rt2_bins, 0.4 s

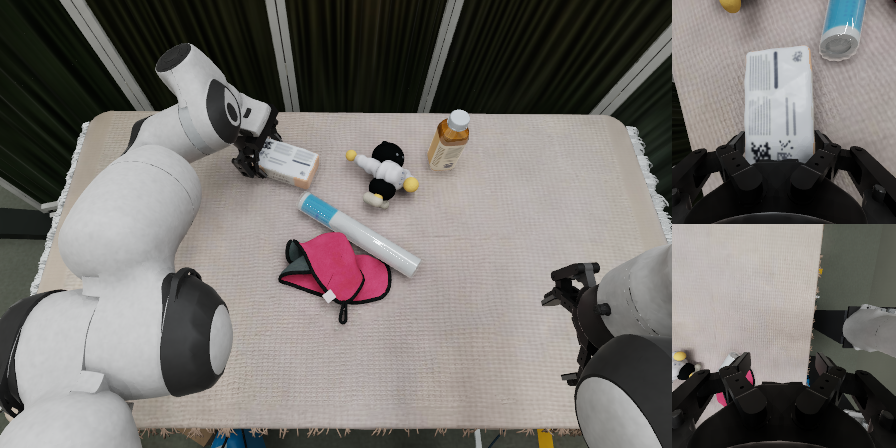R 319 -253 295, -3 -2 -100, -100 -2 3, 85. L 776 169 22, 2 -35 -94, -91 38 -16, 85. Camera 258 39 812, 40 -2 -92, -3 -100 1

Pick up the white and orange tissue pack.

0 128 128 128 128 128 128 0 128 128 128 128 128 128 0
